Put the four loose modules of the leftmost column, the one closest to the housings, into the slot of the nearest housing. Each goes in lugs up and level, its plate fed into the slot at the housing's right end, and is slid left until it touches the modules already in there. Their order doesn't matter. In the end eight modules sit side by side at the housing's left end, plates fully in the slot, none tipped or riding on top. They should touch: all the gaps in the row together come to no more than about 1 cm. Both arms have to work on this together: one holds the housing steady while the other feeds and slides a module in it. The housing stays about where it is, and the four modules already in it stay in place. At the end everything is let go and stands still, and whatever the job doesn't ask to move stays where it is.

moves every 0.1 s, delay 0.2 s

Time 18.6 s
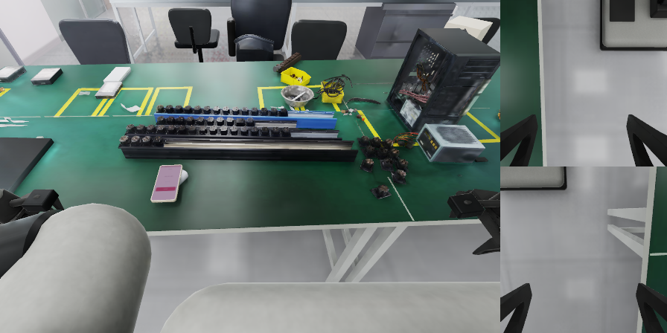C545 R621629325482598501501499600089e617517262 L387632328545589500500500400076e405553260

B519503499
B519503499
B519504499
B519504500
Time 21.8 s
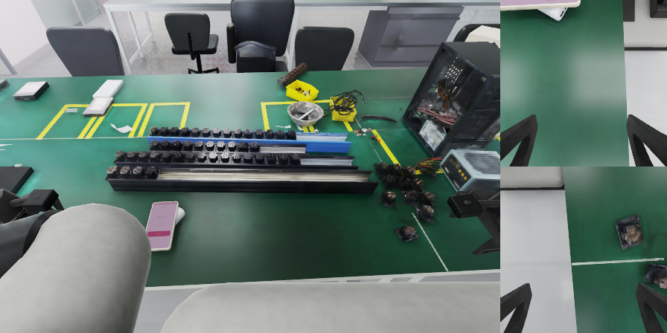C546 R624628320482598501500499600089e621517256 L390631322545589500500500400076e408552253

B519504499
B519504500
B519504500
B519504500
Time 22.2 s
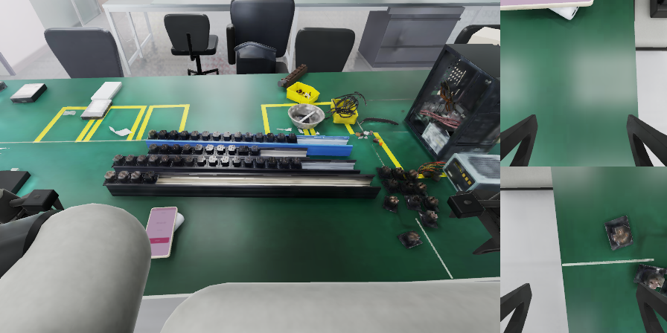C546 R620626321482598501501499600089e617514258 L386629325545589500500500400076e404549257

B519504499
B519504499
B519504499
B519503500
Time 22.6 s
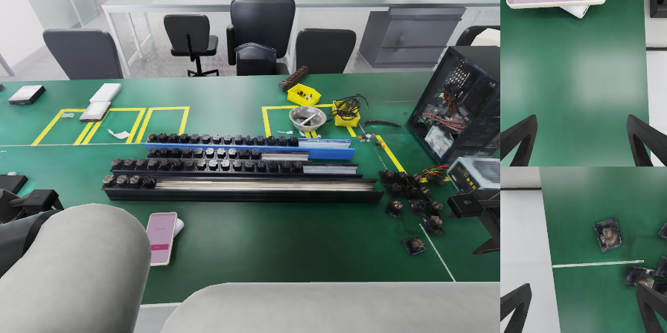C546 R621628322482598501501499600089e618516258 L387631325545589500500500400076e405551257

B519503500
B519503499
B520504499
B520504500
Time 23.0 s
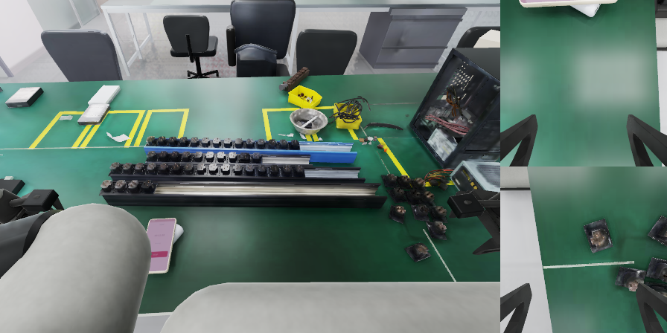C546 R625629323482598501500499600089e622518259 L391632324545589500501500400076e410553256

B520504500
B519504499
B519504499
B519504499
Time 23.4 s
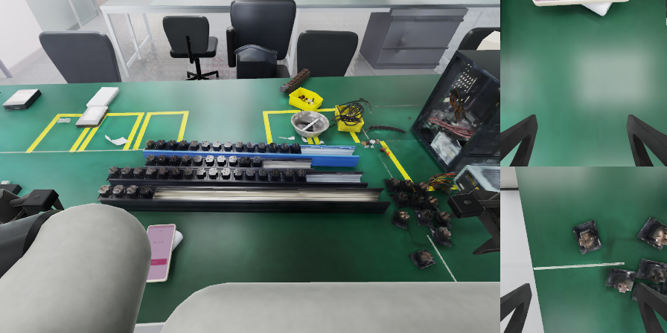C546 R621633326482598501500499600089e619521263 L388636326545589500501500400076e406556258

B519504500
B519504500
B519503500
B519503500
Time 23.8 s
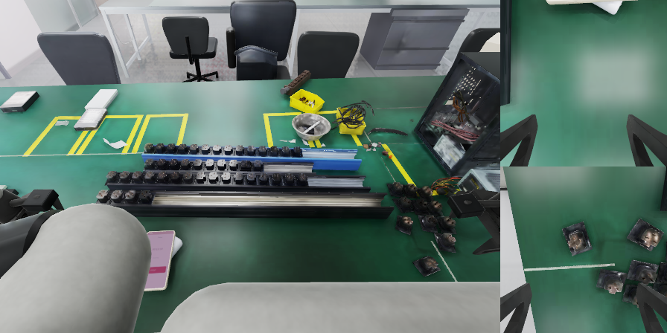C546 R622629319482598501502499600089e618518255 L388632324545589499499500400076e405553256

B519503499
B519504499
B520504499
B520504500
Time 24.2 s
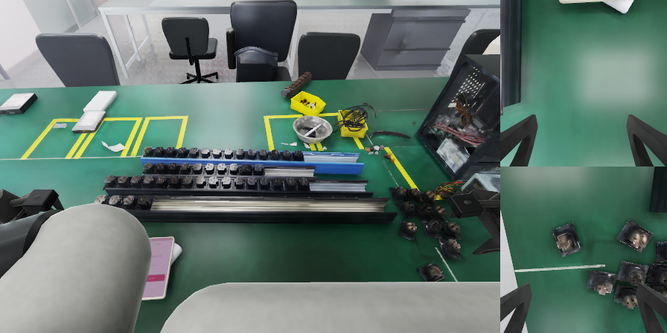C545 R621629324482598501500499600089e619517260 L387632325545589500501500400076e406552257

B520504500
B519504499
B519504499
B519504500
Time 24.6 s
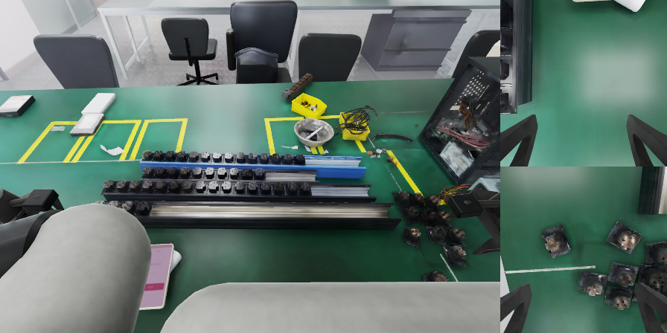C546 R622631320482598501501499600089e619520256 L388634322545589500500500400076e406555254

B519503500
B519503499
B519503499
B519504499
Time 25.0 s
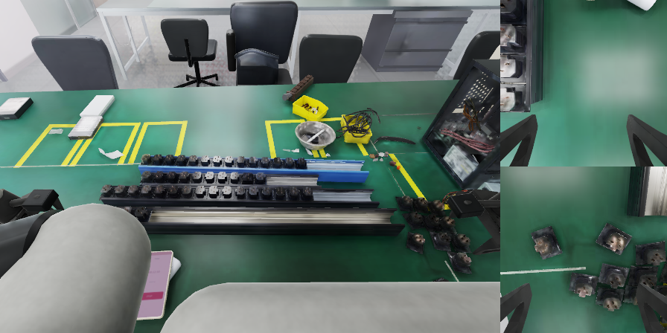C546 R625628322482598501501499600089e622517259 L391631324545589500500500400076e410552256

B519504500
B519504500
B520504500
B520504499
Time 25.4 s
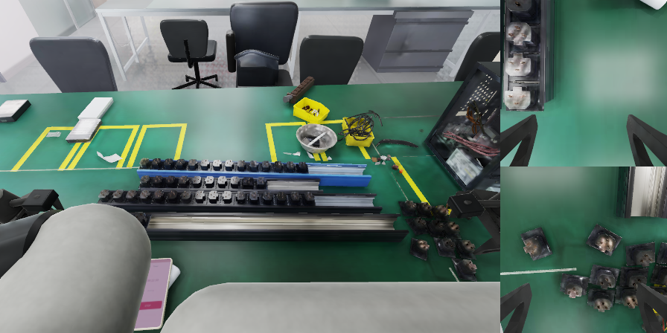C547 R621632321482598501501499600089e618521257 L388635325545589500499500400076e405556257

B520504499
B519504500
B519503500
B519503499
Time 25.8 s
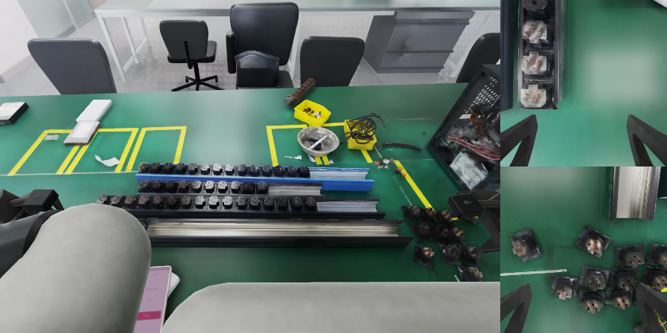C546 R622629323482598501501499600089e619517260 L388632326545589500500500400076e406552258

B519503499
B519504500
B519504500
B519504499
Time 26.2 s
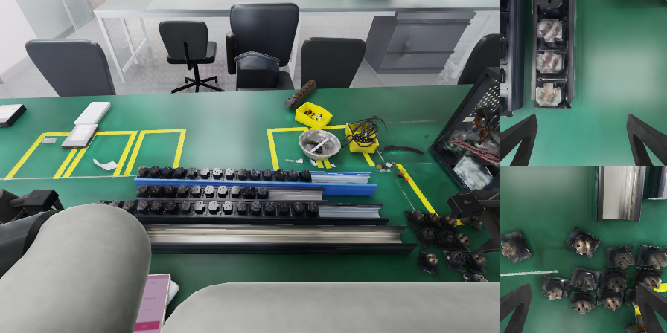C546 R623628322482598501501499600089e620517258 L389631324545589500500500400076e407552256

B519504499
B520504499
B520504500
B520504500
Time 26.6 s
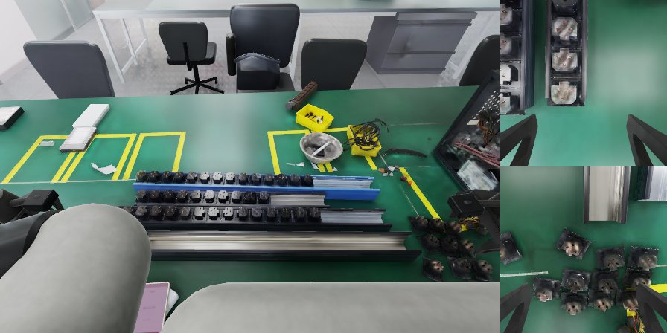C546 R623634326482598501500499600089e621522262 L389637326545589500501500400076e408557258

B519504500
B514503500
B509502500
hold
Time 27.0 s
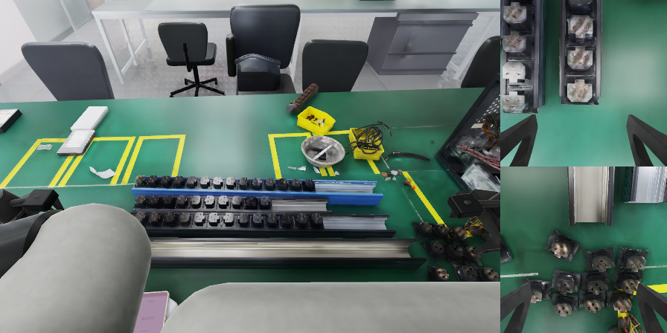C545 R624632323482598501501499600089e621520259 L390635325545589500500500400076e409555257

hold
hold
hold
R502501501500499501461 L503504500
R504504502500498502461 L505508500
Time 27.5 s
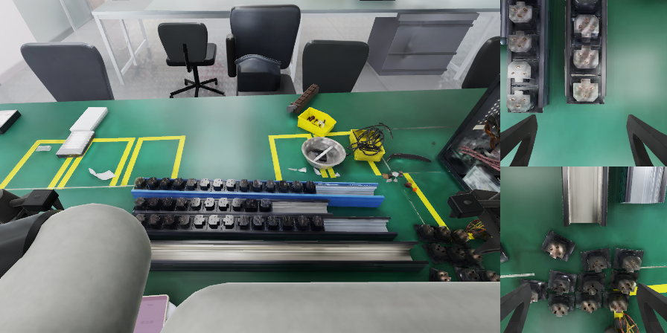C545 R624632323482598501501499600089e621521259 L390635325545589500500500400076e409555257

R506510504500496502475 L511516499500501501500
R505513506500494503500 L516523498
R505515506499494504500 L517526496
R506516505499495504500 L514526496499500500500
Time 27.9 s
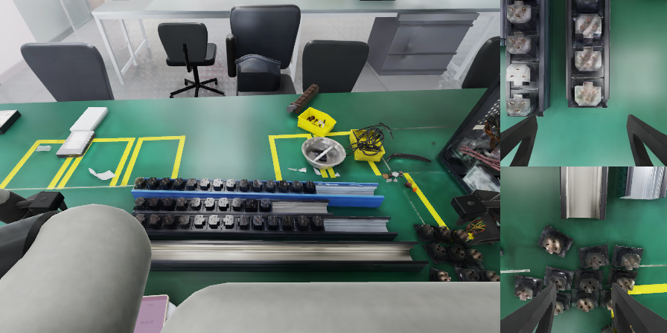C545 R627634324480598501497499600048e622525260 L392638325543590500499501400076e409557256

R504516504500496504500 L511522498
R503517503500496503500 L509519500
R502517503499496503500 L506517500
R501516503499497503500 L503515500
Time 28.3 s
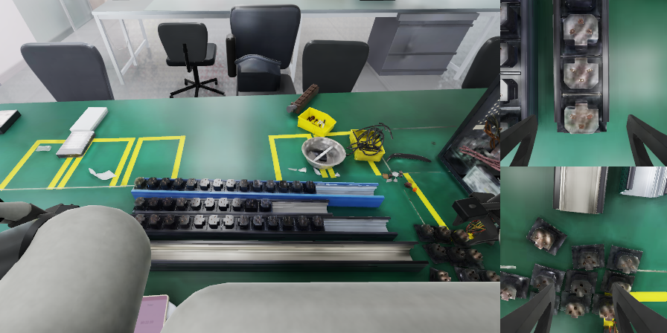C545 R630640327476597499490498599049e625536260 L397648324543590498498499400076e410562255

R500517502500498502500 L502513500
R499518501500498502500 L503513500
R498517501 L503513499
R498514500 L503511499
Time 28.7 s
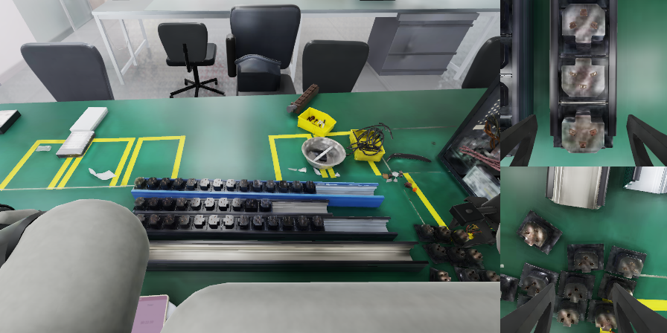C545 R632646328475597498486499599049e625547259 L398654324543590500500500400076e412568256

R497511500 L502509499
R499508501 L502506499
R499507501 L502505499
R498507501 L502505498
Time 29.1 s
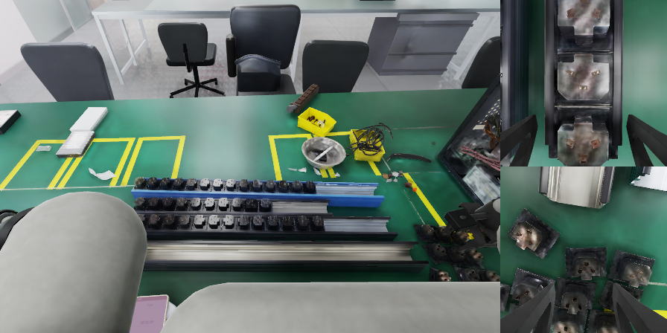C545 R632652328474596497486499599049e624555258 L398658324543590500500500400076e414572258

R498504501 L502505498
R498504501 L502504498
R499504501 L501504498
R499502501 L501503498
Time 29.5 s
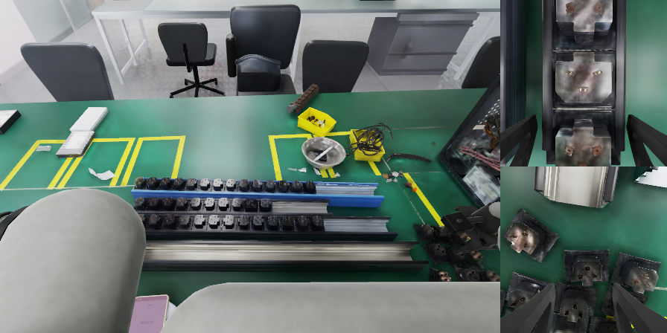C545 R632655328473596497486499599049e623559258 L398659324543590500500500400076e415573259

R499499502 L502501498
R500498502 L502500499
R499498501
R499498502
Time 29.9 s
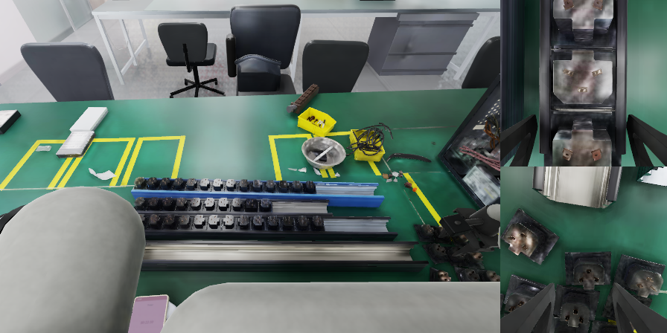C545 R632656328473596497486499599049e623560258 L398660324544590500500500400076e416574259

R499498502
R499497502
R500497501
R500498501
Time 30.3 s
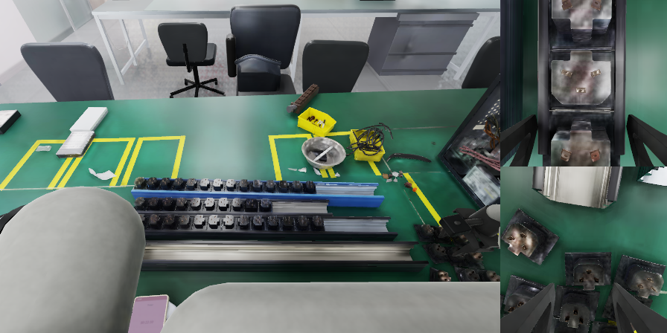C545 R632656328473596497486499599049e623561258 L398660324544590500500500400076e416574259

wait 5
R500503500 L500499500500500501460
R499507501 L500499500500500501460
R499511501 L499498500500500501460
R498513501 L499497500500500500460
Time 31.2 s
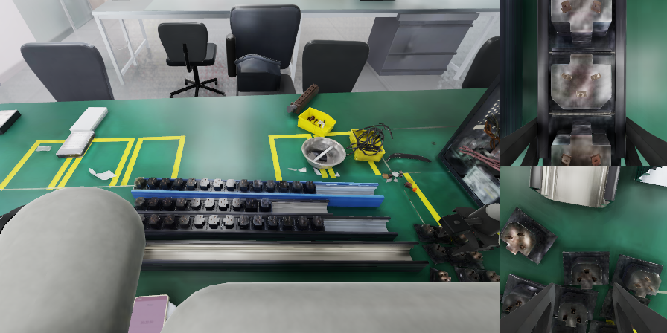C545 R632657328474596497485499599049e623562259 L399661324543590499499499400062e416574259

R499513502 L499497501501500500460
R498511502 L498498500
R498508502 L498498500
R499504502 L498498501
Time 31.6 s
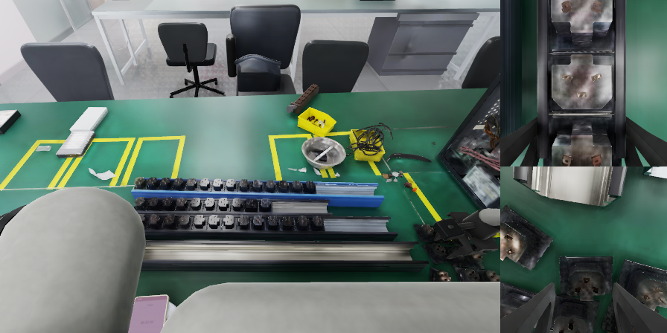C545 R632662328474596497485499599049e621567259 L399661324543590499499499400062e416574259

R500503501 L499498501
R501505500
R500506500
R499505500 L499498500
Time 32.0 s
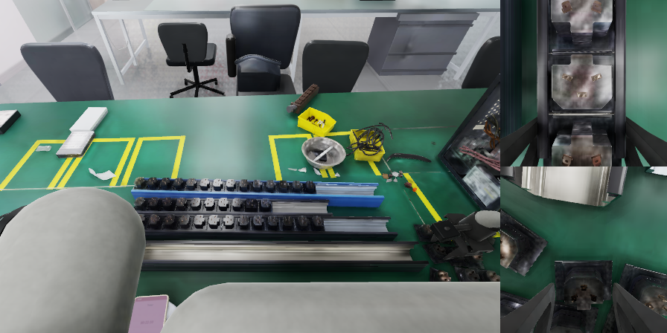C545 R631665329473596497485499599049e619570260 L399661324543590499499499400062e416574259

R499503501
hold
hold
hold
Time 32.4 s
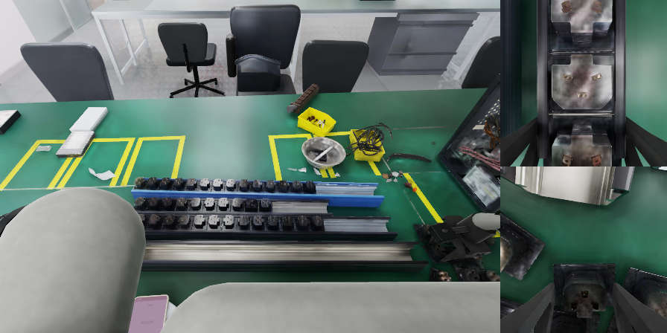C545 R631667329473596497485499599049e618572261 L399661324543590499499499400062e416574259

hold
R500499500500499500460
R500499500500499500460
R500499500500500500466
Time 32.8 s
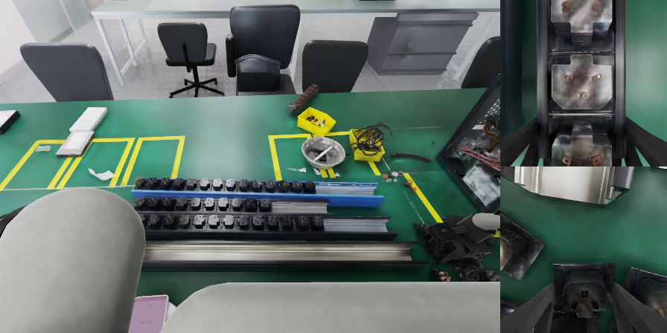C545 R631667329473596497485499599042e618572261 L399661324543590499499499400062e416574259

R500500499500500500470
R500499500500500500470
R500499500500500500470
R500496499
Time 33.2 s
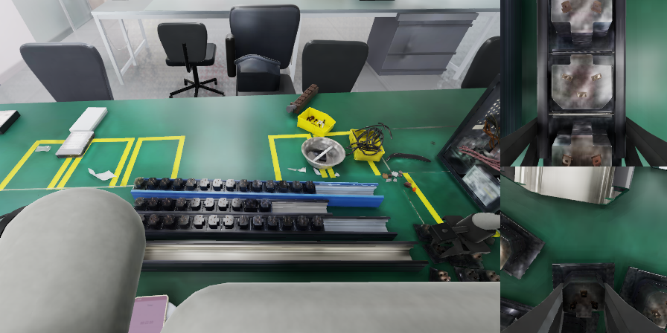C545 R631667329473596497485499599032e618571261 L399661324543590499499499400062e415574259

R500492499
R501484500
R502481499
R502481498
R500484496499501500490
R498489494499504500490
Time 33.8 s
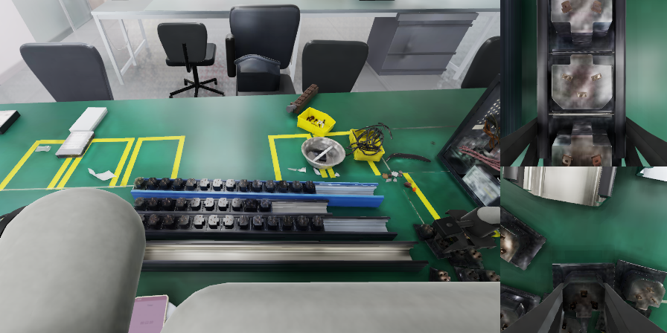C545 R631661330473596498484498599032e620567260 L399661324543590499499499400062e415574259

R496493493500506500490
R494497490499506500490
R494499489499506500490
R493499491500507500490
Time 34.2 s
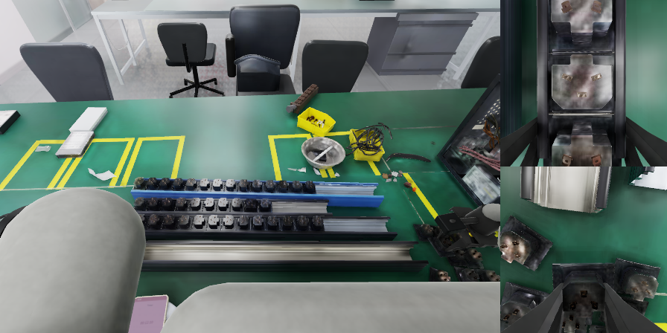C545 R630657329473596499490498599032e623559258 L399661324543590499499499400062e415574259

R493499491500506500490
R495499493500504500490
R496498495500503500490
R495497496500503500490
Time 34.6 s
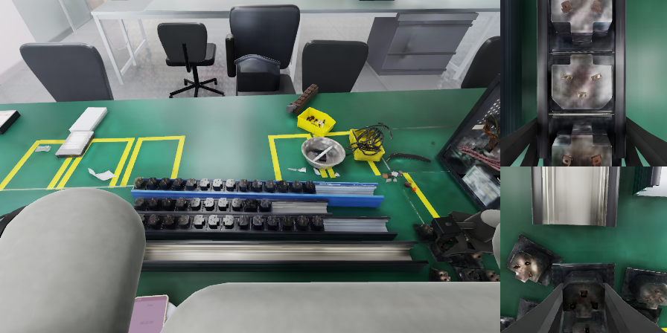C545 R627657325472596501497498600031e625553257 L399661324543590499499499400062e415574259

R494497496
R495497497
R496497498
R497497499
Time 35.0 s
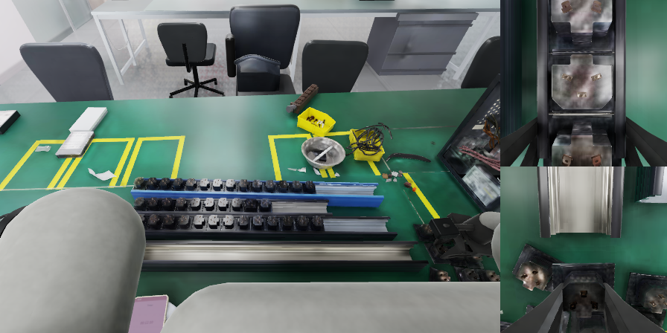C545 R624656324472596501500499600031e625549258 L399661324543590499499499400062e415574259

R499498500
hold
hold
hold
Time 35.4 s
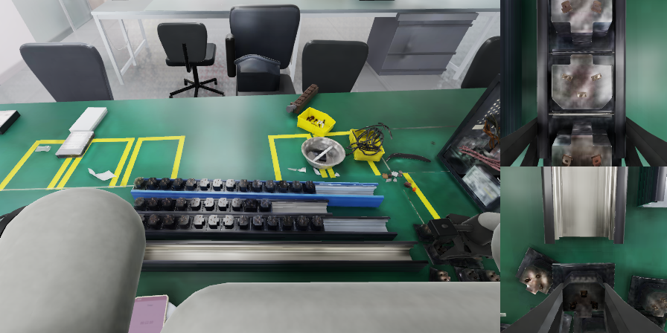C545 R623656324472596501500499600031e625548258 L399661324543590499499499400062e415574259

hold
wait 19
R498497500
R496496500
R495495500
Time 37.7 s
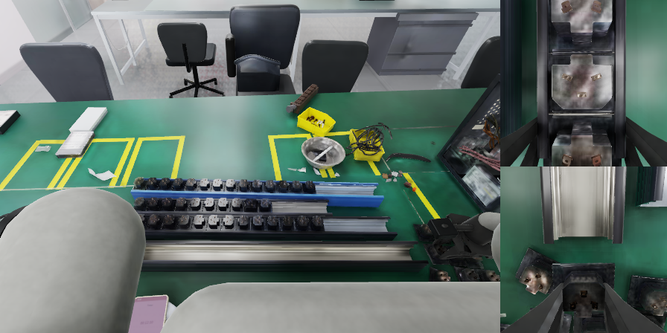C545 R623656323472596501501499600031e625548258 L399661324543590499499499400062e415574259

R496495501
R496494502
R496493503
R495493502
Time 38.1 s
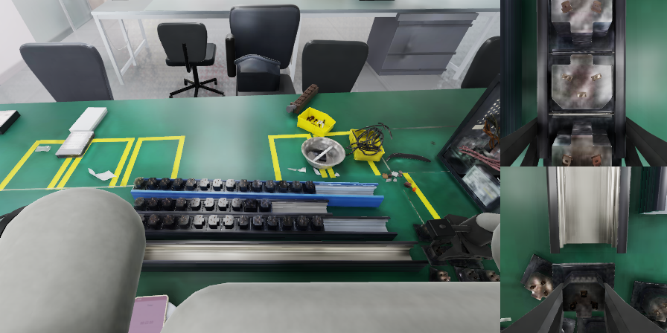C545 R621655323472596501501499600032e625546258 L399661324543590499499499400062e415574259

R496494502
R498496502
R500497502
R501497501
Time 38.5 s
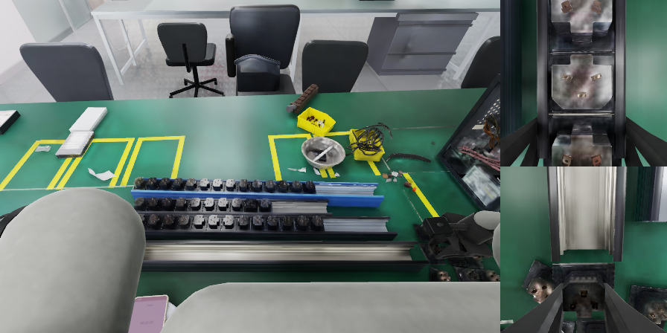C545 R619654323472596501501499600032e625544258 L399661324543590499499499400062e415574259

R501498501
R500498502
R500498502
R500498501
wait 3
R498498501
R497497502
R497497501
R497498500
